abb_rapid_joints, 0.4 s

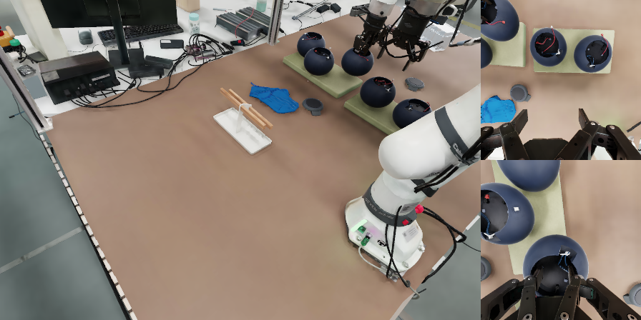R joints 39 31 5 -93 -3 125 50, 506 -58 153, 0 0 -100, -11 -99 0, 51. L joints -21 -16 -30 -134 -8 120 41, 290 165 286, 0 0 -100, -100 -9 0, 88. Camera -35 1135 764, 46 -46 -76, -63 -77 9
T_ROB_R: MoveAbsJ [38.7,31.3,4.8,-93.0,-3.5,125.4,50.4], vmax, fine, tool0;
T_ROB_R: g_MoveTo 50.8;
T_ROB_L: MoveAbsJ [-20.6,-16.3,-29.8,-134.1,-8.5,119.6,40.7], vmax, fine, tool0;
T_ROB_L: g_MoveTo 88.4;

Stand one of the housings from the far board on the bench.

T_ROB_R: MoveAbsJ [31.4,19.2,4.1,-112.8,0.3,134.7,40.8], vmax, fine, tool0;
T_ROB_R: g_MoveTo 68.5;
